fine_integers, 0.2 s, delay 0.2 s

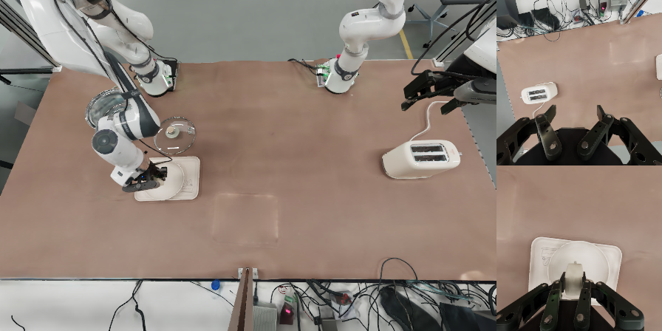R 592 -387 108, 2 -3 -100, 20 -98 3, 33. L 533 448 515, 3 1 -100, -13 -99 -1, 84. Camera 827 29 935, -34 -2 -94, 0 100 -2
59173,-38704,10797,30966,3156,320,3309,53321,44758,51535,-31242,1979,-464,8427

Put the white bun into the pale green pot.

58617,-38125,11261,31323,3100,-18,3293,53321,44757,51540,-31242,1980,-466,8430
